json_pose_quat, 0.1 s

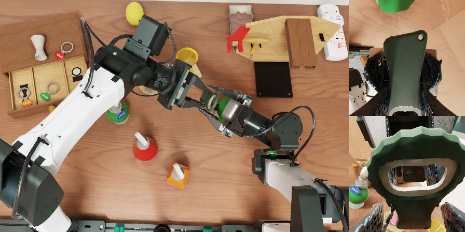R 315 -96 219, 47 88 5, 77 -44 46, 55. L 307 -88 243, -13 -84 -53, 80 -40 45, 31. Camera 47 -26 869, 32 1 -95, 3 -100 0
{"right": {"position": [0.315, -0.096, 0.219], "rotation": [0.217, -0.488, -0.485, -0.692], "gripper": 0.055}, "left": {"position": [0.307, -0.088, 0.243], "rotation": [0.406, 0.793, 0.365, -0.270], "gripper": 0.031}}

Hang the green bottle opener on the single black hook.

{"right": {"position": [0.317, -0.097, 0.215], "rotation": [0.221, -0.497, -0.477, -0.690], "gripper": 0.056}, "left": {"position": [0.307, -0.088, 0.242], "rotation": [0.405, 0.793, 0.366, -0.270], "gripper": 0.000}}
